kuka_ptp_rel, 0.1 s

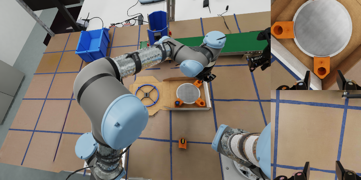R joints 65 -99 121 -112 -88 -31, 417 -416 178, 0 0 -100, 12 -99 0, 47. L joints -132 -122 -87 -62 91 181, 412 -168 95, -2 2 -100, 68 73 0, 47. Camera -2 2 859, 40 24 -89, 9 -97 -22

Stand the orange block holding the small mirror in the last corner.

R: GRIP(46.6)
L: PTP_REL {A1 -0.64, A2 0.82, A3 -1.23, A4 0.40, A5 -0.03, A6 -1.83}
L: GRIP(47.3)
